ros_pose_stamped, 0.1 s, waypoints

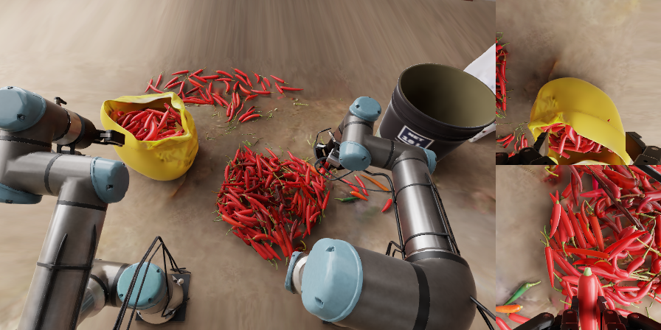R 407 -257 210, 8 8 -99, 49 86 11, 21. L 321 417 422, 48 0 -88, 0 100 0, 87. Camera -157 36 1031, 56 -2 -83, 1 -100 3
right_pose: {position: {x: 0.4068, y: -0.2574, z: 0.2098}, orientation: {x: 0.258, y: 0.965, z: 0.050, w: 0.026}}
right_gripper: {position: 0.0213}
left_pose: {position: {x: 0.3212, y: 0.4171, z: 0.4222}, orientation: {x: -0.002, y: 0.969, z: 0.000, w: 0.247}}
left_gripper: {position: 0.0871}

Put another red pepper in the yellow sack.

right_pose: {position: {x: 0.4443, y: -0.1455, z: 0.2358}, orientation: {x: 0.240, y: 0.968, z: 0.068, w: 0.038}}
right_gripper: {position: 0.0205}
left_pose: {position: {x: 0.3203, y: 0.4171, z: 0.4215}, orientation: {x: -0.002, y: 0.969, z: 0.000, w: 0.247}}
left_gripper: {position: 0.0872}
